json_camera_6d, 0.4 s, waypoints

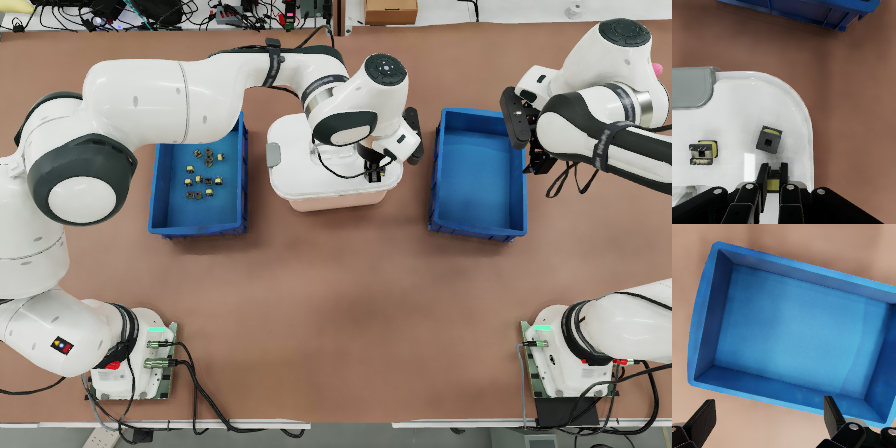R 418 -157 909, 1 34 94, -12 -93 34, 90. L 79 -124 968, 0 35 94, 7 93 -35, 14. Camera 1040, -1 -35 -94
{"right": {"position": [0.418, -0.157, 0.909], "rotation": [-0.993, 0.112, -0.031, -0.116, -0.934, 0.339], "gripper": 0.090}, "left": {"position": [0.079, -0.124, 0.968], "rotation": [0.997, -0.068, 0.023, 0.072, 0.934, -0.350], "gripper": 0.014}}

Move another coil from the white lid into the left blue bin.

{"right": {"position": [0.418, -0.157, 0.909], "rotation": [-0.993, 0.112, -0.031, -0.115, -0.934, 0.339], "gripper": 0.090}, "left": {"position": [0.046, -0.144, 0.917], "rotation": [0.997, -0.066, 0.025, 0.071, 0.935, -0.347], "gripper": 0.000}}
